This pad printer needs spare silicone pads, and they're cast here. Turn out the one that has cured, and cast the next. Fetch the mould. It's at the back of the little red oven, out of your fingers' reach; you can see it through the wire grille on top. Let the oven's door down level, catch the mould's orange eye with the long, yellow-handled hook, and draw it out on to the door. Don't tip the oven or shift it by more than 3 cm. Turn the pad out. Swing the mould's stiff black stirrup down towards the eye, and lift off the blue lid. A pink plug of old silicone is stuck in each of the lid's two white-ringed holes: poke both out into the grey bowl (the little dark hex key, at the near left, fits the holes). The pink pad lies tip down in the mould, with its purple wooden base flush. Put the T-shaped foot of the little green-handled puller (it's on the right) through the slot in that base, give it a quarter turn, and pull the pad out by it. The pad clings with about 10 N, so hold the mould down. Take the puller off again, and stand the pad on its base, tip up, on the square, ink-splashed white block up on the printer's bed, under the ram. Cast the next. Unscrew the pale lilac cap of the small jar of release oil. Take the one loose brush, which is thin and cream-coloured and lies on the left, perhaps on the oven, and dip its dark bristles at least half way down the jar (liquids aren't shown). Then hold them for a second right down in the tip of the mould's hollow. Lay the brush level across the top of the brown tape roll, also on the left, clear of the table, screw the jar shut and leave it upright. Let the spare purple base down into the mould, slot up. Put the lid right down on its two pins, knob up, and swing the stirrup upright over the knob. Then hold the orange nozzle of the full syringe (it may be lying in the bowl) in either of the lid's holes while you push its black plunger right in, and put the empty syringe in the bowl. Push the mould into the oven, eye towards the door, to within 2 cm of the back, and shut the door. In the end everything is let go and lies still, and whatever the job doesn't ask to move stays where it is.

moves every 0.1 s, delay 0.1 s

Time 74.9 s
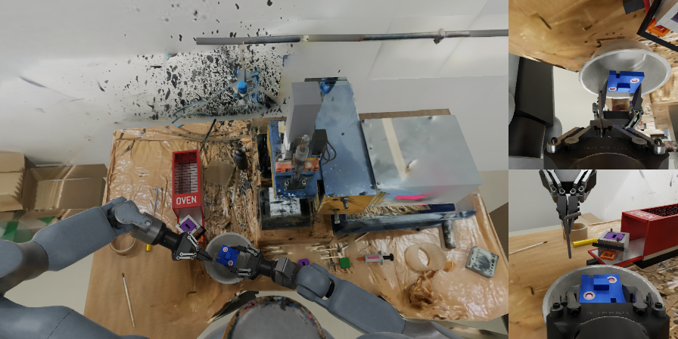C562 R483781319415540535538500592060e623743247 L478761310582553477526501597003e383658273

L512502503499495496498e489522489
L510502503500495497498
L511503504500494497498
L510503502500495497497
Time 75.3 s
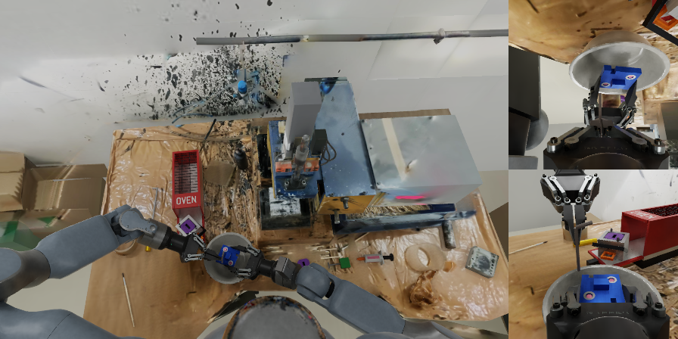C562 R483781319415540535538500592060e623743247 L483762312586549484519501598004e380664272

L508502502500496498498
L507501502500497498498e494512492
L505501502500497498497e494514491
L504501502500497499497
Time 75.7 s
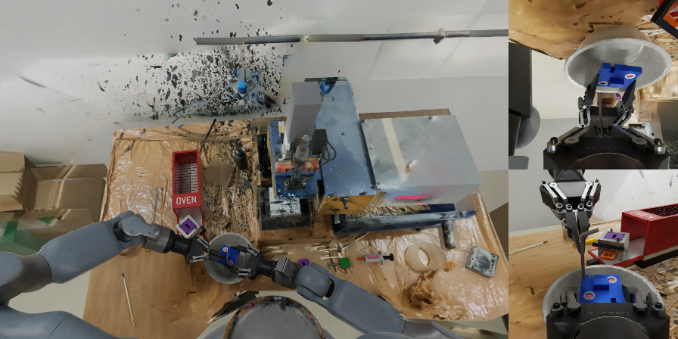C562 R483781319415540535538500592060e623743247 L485763312588546487514500599004e379667271

L505501502500497499497
L505501502500497498497
L503501501
L502499502e497507494
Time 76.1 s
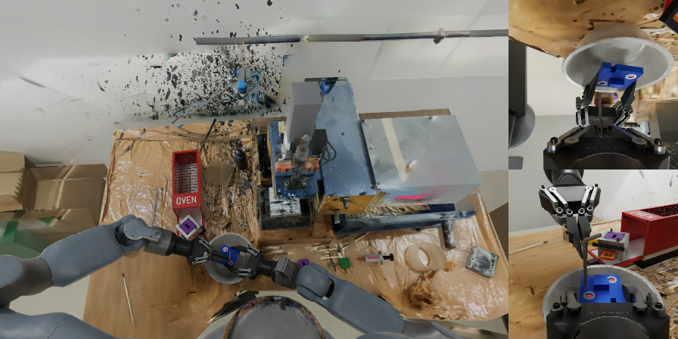C562 R483781319415540535538500592060e623743247 L487764312589545490511501599004e378669270

L501498502e497506494
hold
hold
hold
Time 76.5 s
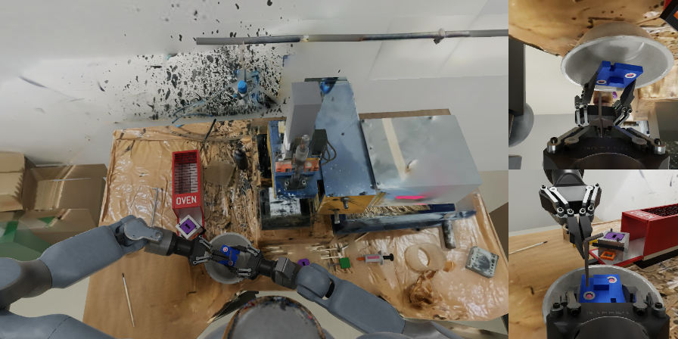C562 R483781319415540535538500592060e623743247 L488764312589545490511500599004e378670269

L499502501
L499504501500499499497
L499504502
L499504503500499498497
L499505503e498511497
L499505502500498499497e497511495
